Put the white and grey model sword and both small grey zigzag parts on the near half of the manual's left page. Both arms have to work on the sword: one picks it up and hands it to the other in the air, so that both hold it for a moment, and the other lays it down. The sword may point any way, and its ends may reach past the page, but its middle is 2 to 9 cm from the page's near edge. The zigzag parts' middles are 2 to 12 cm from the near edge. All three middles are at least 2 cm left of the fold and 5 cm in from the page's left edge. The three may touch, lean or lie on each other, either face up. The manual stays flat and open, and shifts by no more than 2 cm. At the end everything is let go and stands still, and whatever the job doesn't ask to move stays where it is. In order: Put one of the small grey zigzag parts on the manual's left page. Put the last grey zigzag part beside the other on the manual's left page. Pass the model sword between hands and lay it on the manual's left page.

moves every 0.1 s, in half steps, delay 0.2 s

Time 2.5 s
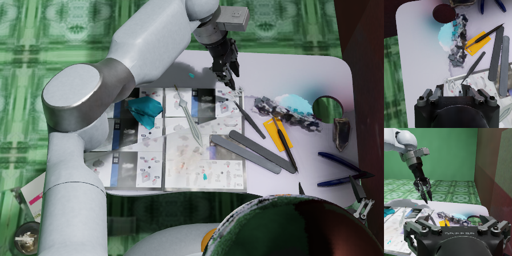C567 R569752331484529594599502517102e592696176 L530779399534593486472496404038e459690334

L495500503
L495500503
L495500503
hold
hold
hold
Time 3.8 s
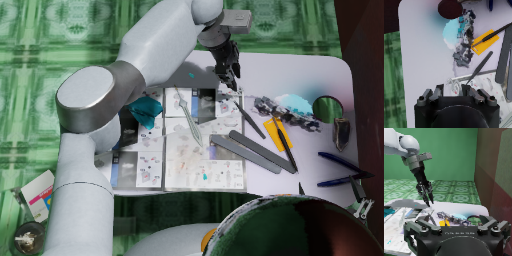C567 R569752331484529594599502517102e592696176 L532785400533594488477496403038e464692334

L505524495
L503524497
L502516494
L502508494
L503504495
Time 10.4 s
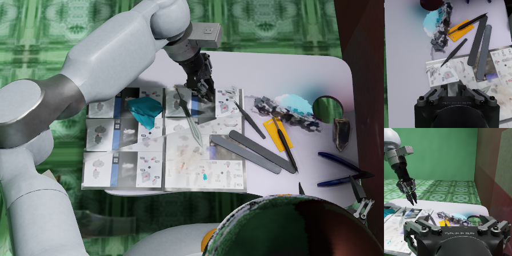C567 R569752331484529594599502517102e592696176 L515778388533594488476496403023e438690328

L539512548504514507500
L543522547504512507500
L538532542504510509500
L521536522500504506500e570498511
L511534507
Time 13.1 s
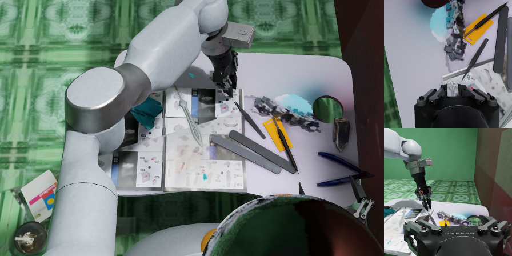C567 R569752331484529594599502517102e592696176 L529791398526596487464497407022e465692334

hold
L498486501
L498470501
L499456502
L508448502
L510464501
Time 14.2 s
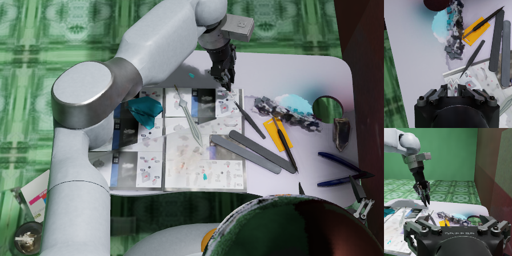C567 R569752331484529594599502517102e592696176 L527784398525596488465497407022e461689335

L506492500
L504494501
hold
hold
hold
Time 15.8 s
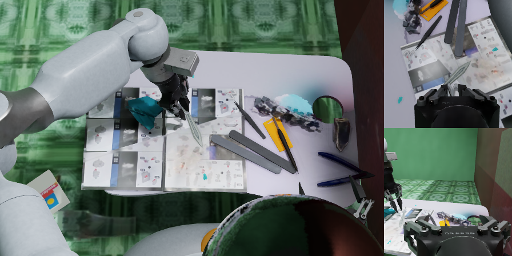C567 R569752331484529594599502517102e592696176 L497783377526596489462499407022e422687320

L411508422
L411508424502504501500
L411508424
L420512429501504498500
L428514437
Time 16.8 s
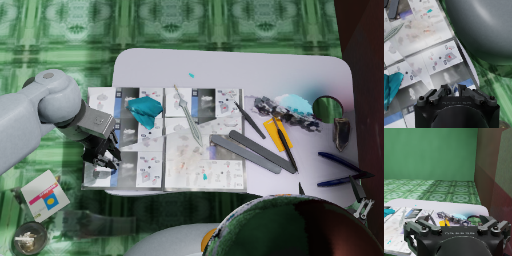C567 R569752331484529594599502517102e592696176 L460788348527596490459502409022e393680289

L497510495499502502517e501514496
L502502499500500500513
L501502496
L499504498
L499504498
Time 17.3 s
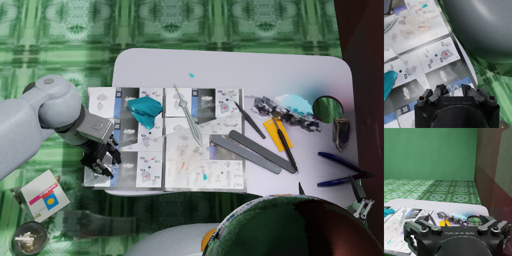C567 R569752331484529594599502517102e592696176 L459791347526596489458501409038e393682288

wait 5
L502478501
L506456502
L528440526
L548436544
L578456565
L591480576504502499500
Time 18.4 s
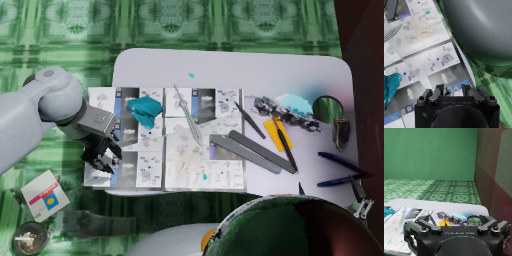C567 R569752331484529594599502517102e592696176 L462784348525596488459499409038e394681290

L597492578
L591492578502502501500
L590490580
L592490581502502501500
L590492580
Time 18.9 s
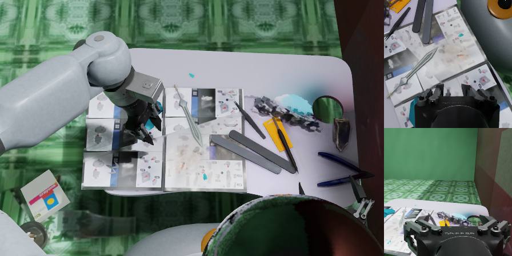C567 R569752331484529594599502517102e592696176 L485780365525596488456500410038e409685309

L590492582
L590492582501500502500
L590490582
L583494576
L574498572
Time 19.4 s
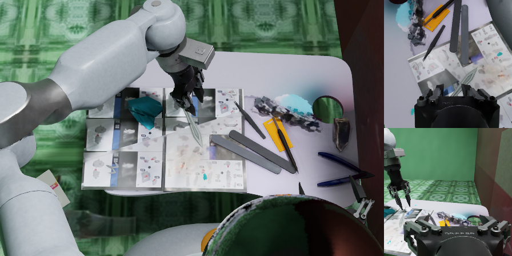C567 R569752331484529594599502517102e592696176 L510780384524596488454500411038e433688326

L557502559
L543504549
L515502529
L501496513
L496494507
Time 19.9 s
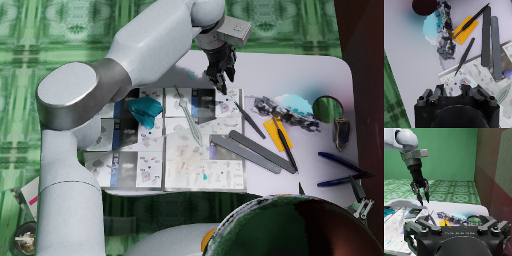C567 R569752331484529594599502517102e592696176 L526781396524596488454500411038e456688334

L498494506
L499494504
L501492504
L501494502
hold
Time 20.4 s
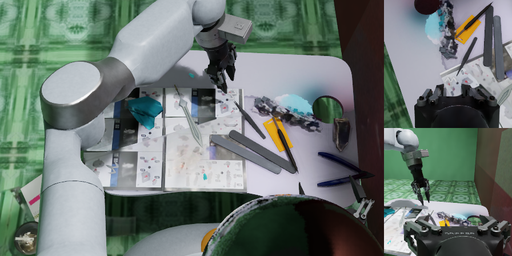C567 R569752331484529594599502517102e592696176 L526781397524596488455500411038e458688335

hold
hold
L504514499
L509530496500496500500
L510540492500494500500
L509544490499494502500
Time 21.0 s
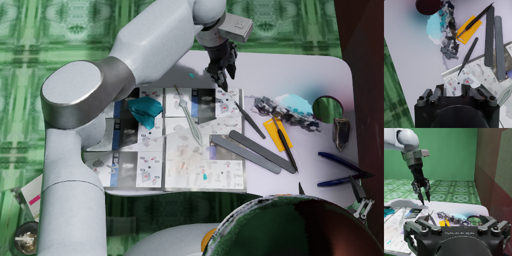C567 R569752331484529594599502517102e592696176 L527781398524596489455501410038e458688335

L504536493
L502528494
L498524499
L498524499
L499518498
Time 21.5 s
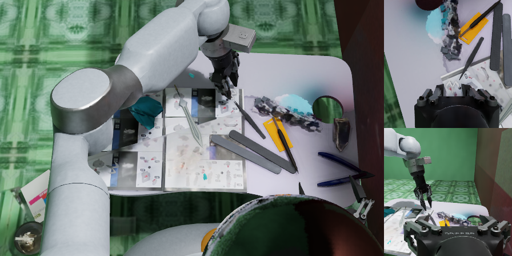C567 R569752331484529594599502517102e592696176 L528789397524596490458501409038e461692334

L497510497
L499506498500500500482
L499506498500500500482
L499506498500500500487e499494502
L499504498e499492502
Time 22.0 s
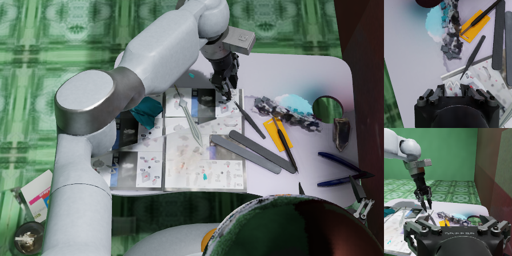C567 R569752331484529594599502517102e592696176 L529791397525596490458501409029e462693334

L496504499
L497504497
L497504497
L499488498
L499470498
L499458502
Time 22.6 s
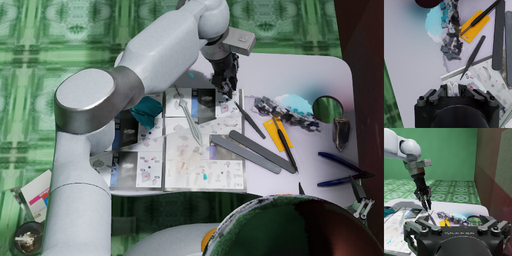C567 R569752331484529594599502517102e592696176 L528791397525596490458501409023e461692334

L507450506
L507466504
L507482504
L500500500
hold
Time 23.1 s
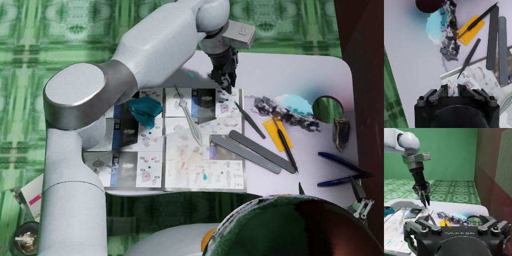C567 R569752331484529594599502517102e592696176 L528784396524597490458501409021e458689335

hold
L506496502
L506494502
L504496501
L504496501
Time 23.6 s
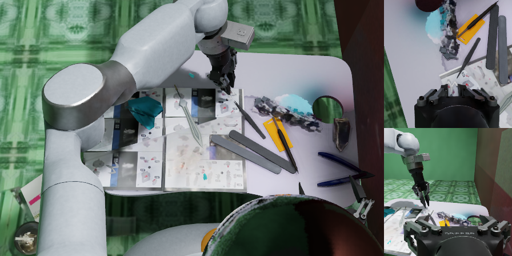C567 R569752331484529594599502517102e592696176 L527785396524597490459501409021e458689334

hold
hold
hold
hold
hold
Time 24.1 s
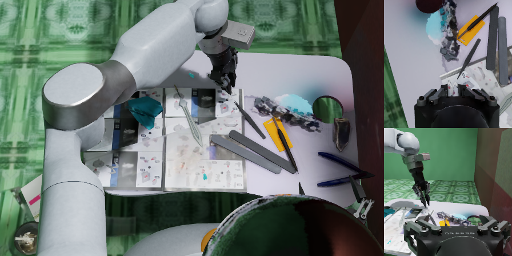C567 R569752331484529594599502517102e592696176 L528784396524596490458501409021e458689334

L499510502500504500516
L501522502500508500516
L499526502500506500512
L498528499
L496524499
L499524498
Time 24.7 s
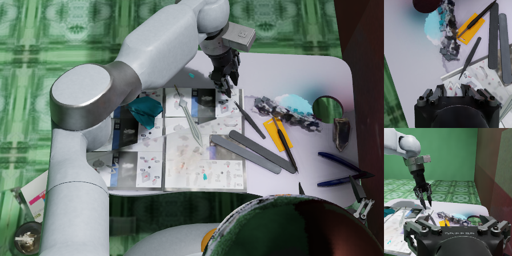C567 R569752331484529594599502517102e592696176 L528787397525596489455502411036e460690334

L497516497
L497508497
L499504498
L499504498
L498504499
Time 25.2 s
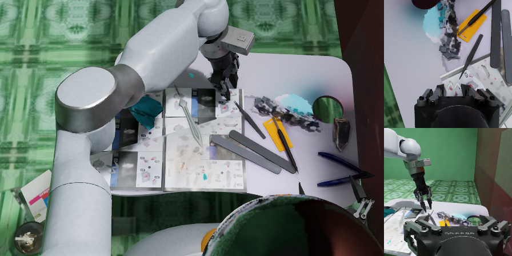C567 R569752331484529594599502517102e592696176 L528790397525596489455501411036e462691334

hold
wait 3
L499504496
L496508493
L495506495500500500487
L496502499500500500487
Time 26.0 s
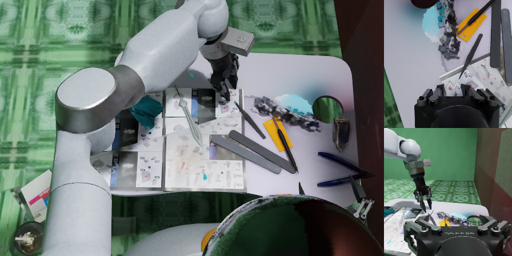C567 R569752331484529594599502517102e592696176 L528791397525596489455502411036e462692334

L496504499499500502490
L498502501
L498502501
L498502501
L498502501
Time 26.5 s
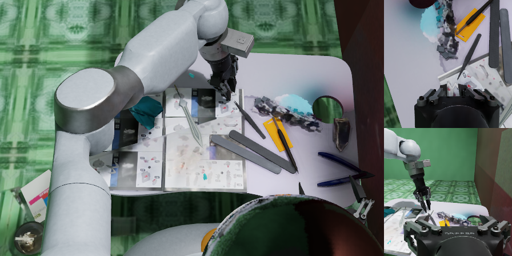C567 R569752331484529594599502517102e592696176 L528791396524596489454501411024e461692334

L498496501
L498488501
L498480501
L499472504
L499472504
L501474502
L501484502
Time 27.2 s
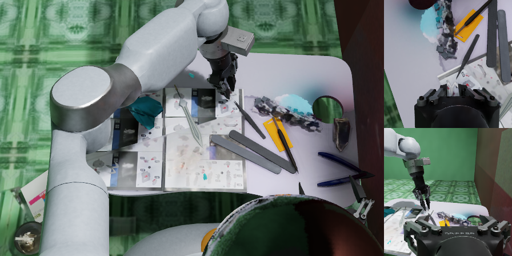C567 R569752331484529594599502517102e592696176 L527788396523597489454501411024e460691334

L503490503
L502494501
L502494501
L501494502
L501494502
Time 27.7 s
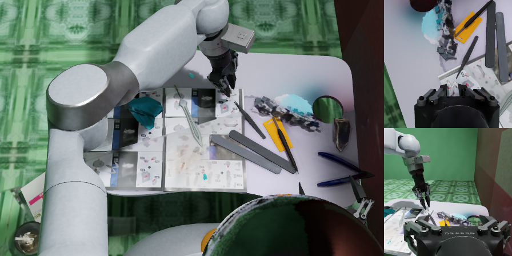C567 R569752331484529594599502517102e592696176 L527786396523597489454501411024e459689334

L499496502
hold
hold
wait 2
L500506500502498501513
L498514501501498502513
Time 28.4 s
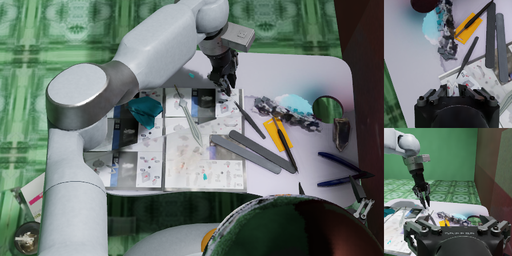C567 R569752331484529594599502517102e592696176 L527786396524597489454501411024e459689334

L496520499501498504510
L497524497501498504500
L499522496
L499522498
L499520498
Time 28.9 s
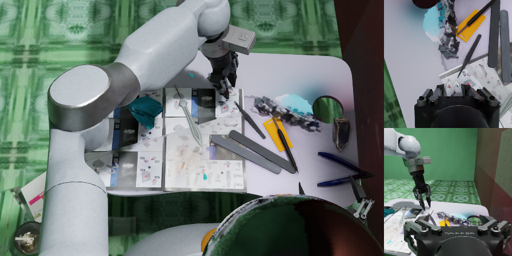C567 R569752331484529594599502517102e592696176 L527788396522597491456501410036e459690334

L499520498
L499514498
L499510498
L499506498
L499506498
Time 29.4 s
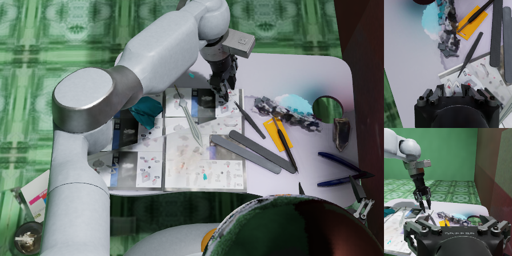C567 R569752331484529594599502517102e592696176 L527791396522597491457501410037e461691334

L499506498
L499506498
L499506498
L499506498
L499506498
L499506498
L499506498
L499504498
L499504498
L501504496
L503504497
L501504496
L501504496
L501504496499500502484
L501504496499500502484
L502504499500500500488
hold
L502502499
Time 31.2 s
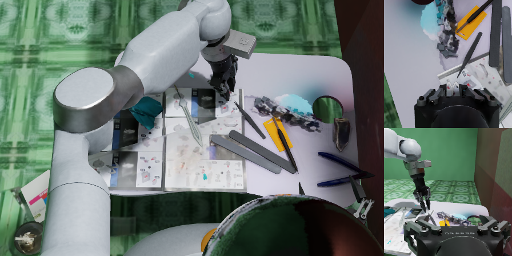C567 R569752331484529594599502517102e592696176 L527791396521597490456501410025e461691334

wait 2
L501496498
L501492498
L501484498
L502478501
L503472505
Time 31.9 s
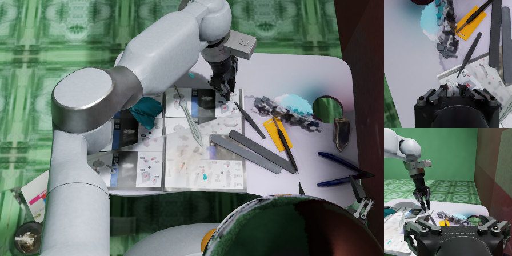C567 R569752331484529594599502517102e592696176 L527791395521597490456501410025e460691334

L503470505
L501474504
L501476504
L503484503e497482505
L503488503e499484504
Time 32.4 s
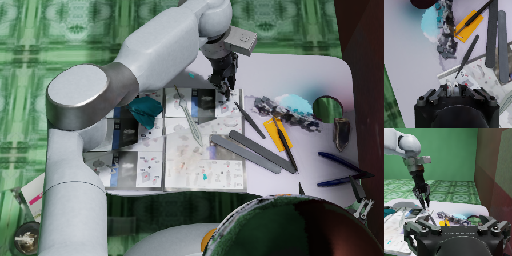C567 R569752331484529594599502517102e592696176 L527787395521597490456501410025e459689334

L498492506
L501492502
L501492502
L501494502
L501496502
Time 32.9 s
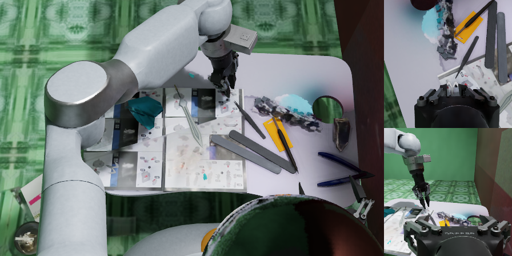C567 R569752331484529594599502517102e592696176 L527786395521597490456501410025e458688335

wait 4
L485494488
L469488475
L447488457502506501500
L439490442502514501500
L424498428500520500500
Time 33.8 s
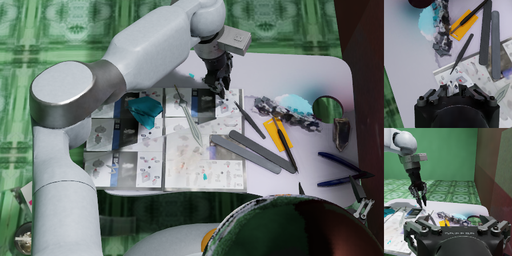C567 R569752331484529594599502517102e592696176 L522784393521597491456501410025e451686333

L418504420500524500500
L413506416500526500500
L415506417500526500500
L414504419500526500500
L413504416498526499500
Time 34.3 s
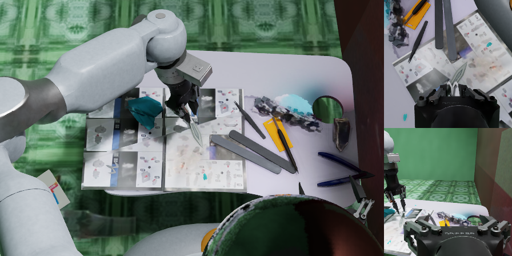C567 R569752331484529594599502517102e592696176 L501784375519597487441501419024e426683324

L413504416501524498500
L412506418500524500500
L421508423498522499500
L431508432500518500500
L446512448500510500500
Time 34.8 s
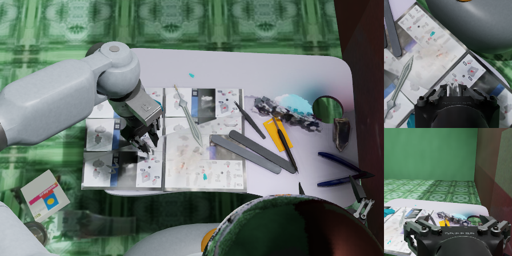C567 R569752331484529594599502517102e592696176 L478785356516597484426501433024e407679310

L462518457
L480526474
L490530483
L500520492498500499514
L499510496500500500514
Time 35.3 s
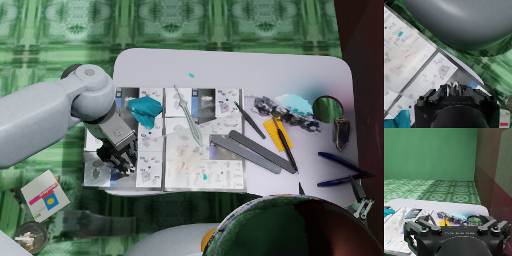C567 R569752331484529594599502517102e592696176 L467789346515597483422501438024e399677301

L501504498500502500511
L501502496
L501502496
L501502496
L501502496
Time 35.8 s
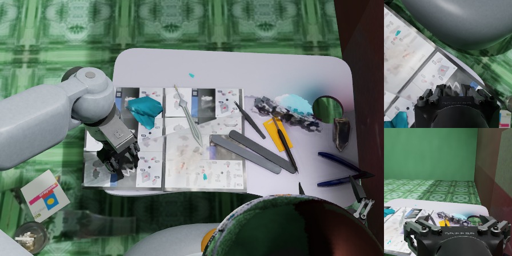C567 R569752331484529594599502517102e592696176 L467790346515597483422501438038e399678301

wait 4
L501480502
L503460505
L515442527502502499488
L526436542504504499488
L548456569504512499491
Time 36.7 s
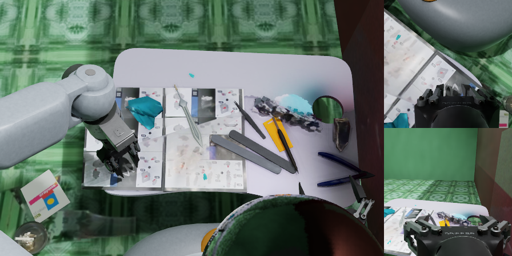C567 R569752331484529594599502517102e592696176 L468786345514597481421500439036e400677302

L561478589504518501500
L565490596506520502500
L563492598506518502500
L560492599505518503500
L560490599505518503500
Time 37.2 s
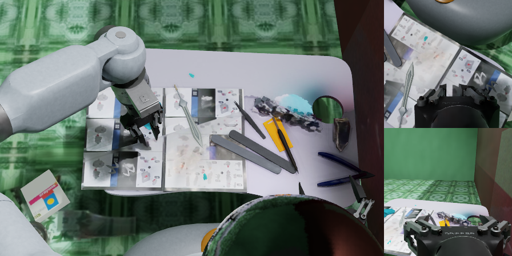C567 R569752331484529594599502517102e592696176 L481779362511598482413501451026e413676316

L554494591504514501500
L548498583504508501500e588488549
L536504568e573486538
L525506554
L508504531
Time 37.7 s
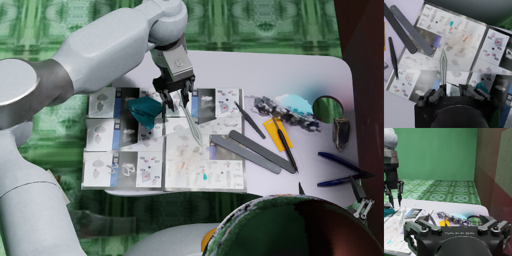C567 R569752331484529594599502517102e592696176 L497779383508598483407501464026e434677330

L501500513
hold
hold
hold
L501516496
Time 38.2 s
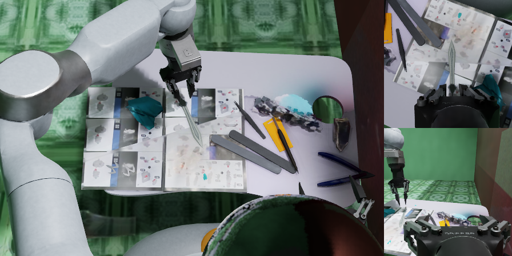C567 R569752331484529594599502517102e592696176 L499779388507598484407501464026e441677333

L503532490
L502542486
L504542486
L502532492
L501524496
L500520500
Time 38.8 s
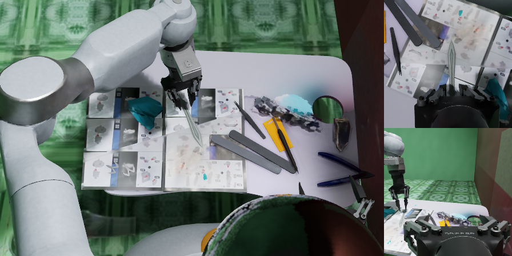C567 R569752331484529594599502517102e592696176 L500787386507598484407501464026e441680333

L500520500e512500503
L500512500e509496505
L499504502
L499502502500500500479
L499502502500500500479
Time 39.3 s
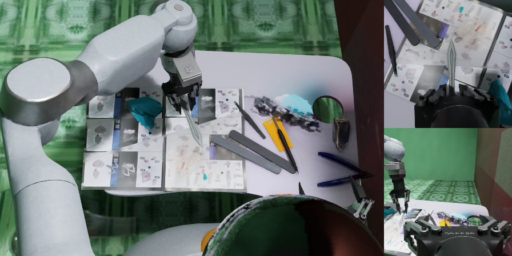C567 R569752331484529594599502517102e592696176 L500791385507598483407501464026e443681333

L502502501500500500486
L502502501500500500493
L502502501500500500493
L502502501500500500493
L502486501
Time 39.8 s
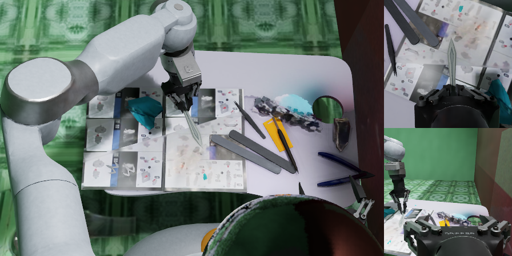C567 R569752331484529594599502517102e592696176 L500791385507598484407501464013e443680333

L501470498
L499456502
L500452506
L502470507
L501486504
L499496502
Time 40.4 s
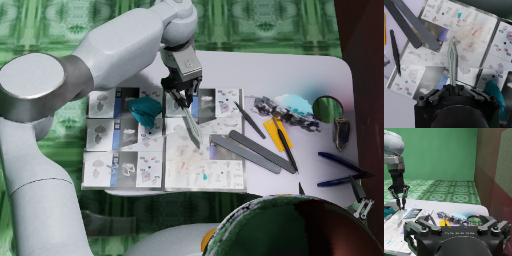C567 R569752331484529594599502517102e592696176 L500785385507598483407500464013e441677333

L499496502
L499496502
L499496502
L499496502
L499496502
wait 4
